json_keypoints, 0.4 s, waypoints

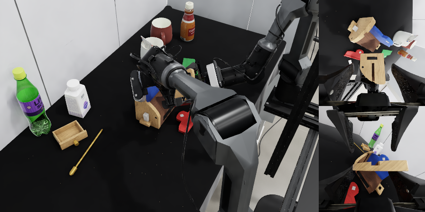R 284 -30 119, 79 57 -22, 59 -64 49, 86. L 301 14 159, 9 -57 -81, 57 -64 51, 99. Camera -2 635 787, 33 -61 -72, -88 -48 0
{"right": {"points": [189.0, -98.0, 145.6, 252.7, 4.1, 93.5, 315.5, -63.3, 145.5]}, "left": {"points": [290.3, 83.3, 256.3, 334.5, -24.0, 189.2, 266.7, 52.6, 128.0]}}

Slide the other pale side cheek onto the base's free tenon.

{"right": {"points": [224.3, -105.2, 217.5, 285.7, -17.4, 154.6, 331.8, -53.6, 182.4]}, "left": {"points": [257.8, 147.2, 270.4, 300.7, 43.8, 196.5, 278.5, 146.0, 137.9]}}
